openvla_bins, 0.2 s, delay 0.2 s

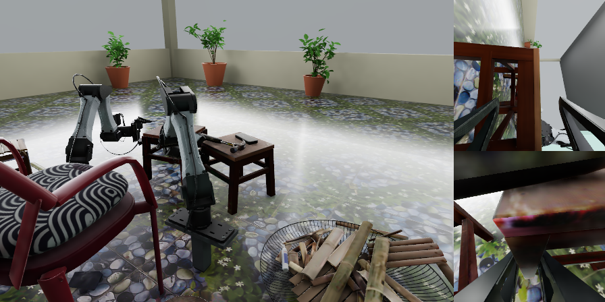R -103 28 1232, 73 20 65, 57 35 -74, 30. L -401 -108 1437, 99 -5 14, 0 -93 -36, 93. Camera 661, 0 -93 -37

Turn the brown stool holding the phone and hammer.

128 128 129 129 128 128 0 128 128 128 128 128 128 242
